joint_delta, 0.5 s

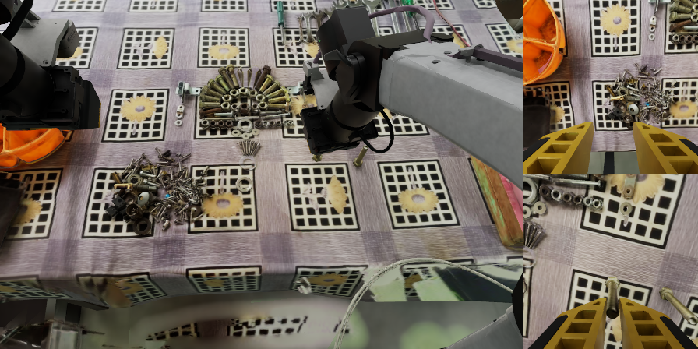R joints 13 102 73 -46 0 0, 371 -143 76, 26 6 -96, 23 -97 0, 10. L joints -3 89 85 -68 0 -3, 337 215 191, 31 0 -95, 0 -100 0, 34. Camera 59 -16 546, 47 -4 -88, -3 -100 3

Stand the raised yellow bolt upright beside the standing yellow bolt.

R500525492499499500490 L500500500500500500501
